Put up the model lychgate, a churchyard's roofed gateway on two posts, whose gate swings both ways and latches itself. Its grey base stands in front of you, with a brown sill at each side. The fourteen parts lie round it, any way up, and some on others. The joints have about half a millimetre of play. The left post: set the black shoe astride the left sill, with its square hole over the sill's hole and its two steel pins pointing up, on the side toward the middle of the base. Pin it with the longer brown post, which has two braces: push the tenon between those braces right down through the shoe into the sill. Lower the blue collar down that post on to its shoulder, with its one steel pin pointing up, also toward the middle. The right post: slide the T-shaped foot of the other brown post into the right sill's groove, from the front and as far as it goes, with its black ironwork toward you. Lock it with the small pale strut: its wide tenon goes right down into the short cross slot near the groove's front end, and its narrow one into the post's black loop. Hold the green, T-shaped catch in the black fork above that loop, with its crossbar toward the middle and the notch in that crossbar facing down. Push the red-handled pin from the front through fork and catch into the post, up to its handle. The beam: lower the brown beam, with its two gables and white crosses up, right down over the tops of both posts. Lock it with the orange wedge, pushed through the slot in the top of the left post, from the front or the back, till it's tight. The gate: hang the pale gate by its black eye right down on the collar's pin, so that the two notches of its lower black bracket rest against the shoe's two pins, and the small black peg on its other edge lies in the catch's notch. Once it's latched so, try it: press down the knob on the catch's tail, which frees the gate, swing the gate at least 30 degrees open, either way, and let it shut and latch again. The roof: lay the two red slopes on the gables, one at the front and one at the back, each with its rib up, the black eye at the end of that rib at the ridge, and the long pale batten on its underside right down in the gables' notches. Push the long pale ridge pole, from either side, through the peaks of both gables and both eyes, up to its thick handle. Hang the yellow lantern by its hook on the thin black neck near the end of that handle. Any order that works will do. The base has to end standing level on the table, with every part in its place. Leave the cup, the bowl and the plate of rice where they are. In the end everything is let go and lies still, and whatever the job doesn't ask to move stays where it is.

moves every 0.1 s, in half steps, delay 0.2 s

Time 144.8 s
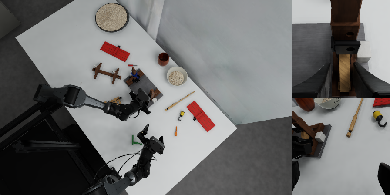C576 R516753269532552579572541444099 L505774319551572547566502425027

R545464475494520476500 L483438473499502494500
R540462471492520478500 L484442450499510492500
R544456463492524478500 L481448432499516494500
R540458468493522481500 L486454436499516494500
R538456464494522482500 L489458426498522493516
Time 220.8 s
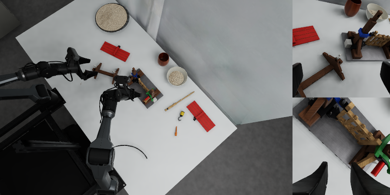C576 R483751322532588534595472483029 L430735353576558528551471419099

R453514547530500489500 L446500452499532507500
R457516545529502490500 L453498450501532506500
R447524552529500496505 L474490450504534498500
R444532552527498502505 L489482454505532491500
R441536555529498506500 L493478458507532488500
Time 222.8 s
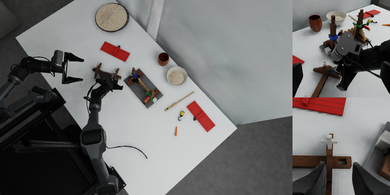C576 R456771351528566570594496466034 L422724344591541503504499400099

R487508510 L508492491499508494500
R489506507 L506494489498506496500
R489504504 L505496488495506496500
R490502502 L503496490495506496500
R490502502 L503496490495504496500
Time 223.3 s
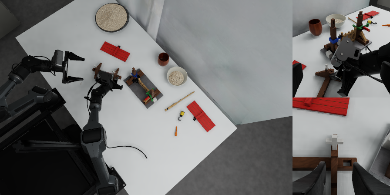C576 R455773353526565571594499466034 L423723345592539502502502400099

R490504502 L502496488497504497500
R492504501 L501498493
R494502501 L501498496
hold
hold
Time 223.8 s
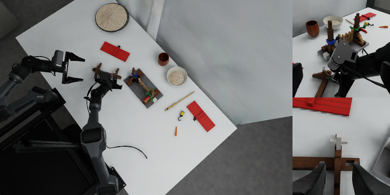C576 R453773353525564572595499468034 L423723344592538500499501400099

hold
R504508508
R507514516
R507514516
R508514515
R510510513
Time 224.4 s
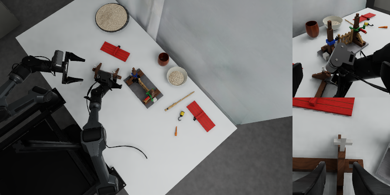C576 R453775355525564572595499468034 L423723343592538500499501400099

R511510515
R514510514
R512506510
R514506509
R512506510
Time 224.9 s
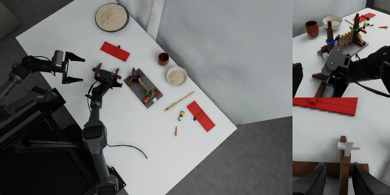C576 R453777357524564572595499469034 L423723343592538500499501400099

R511504509
R509502505
R507498501
R507498501
R507498501
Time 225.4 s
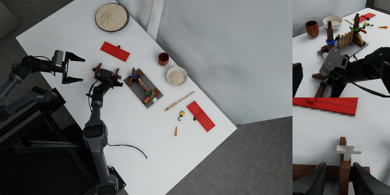C576 R454779359524565572595499469034 L423723343592538500499501400099

R507496501
R506498499
hold
hold
hold
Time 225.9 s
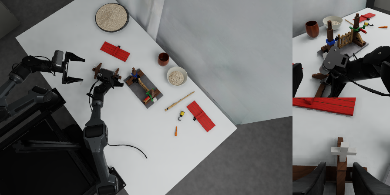C576 R455779359525565572595499468034 L423723343592538500499501400099

hold
R500498500499502502466
R500498500500502500466
R500498500500502500482
R500498500500500500493
R499498502500500500493
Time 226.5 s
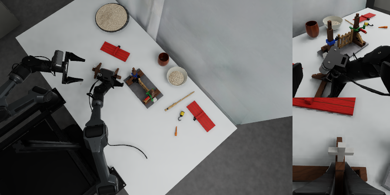C576 R455779359525565572595500468008 L423723343592538500499501400099

R499498502500500500493
hold
hold
hold
hold
R499490502
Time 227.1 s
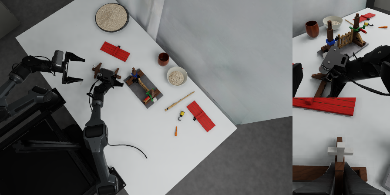C576 R454779359524565572595500468008 L423723343592538500499501400099

R497480500
R498460499
R498440499
R504418493501504498493
R508408484501508498493
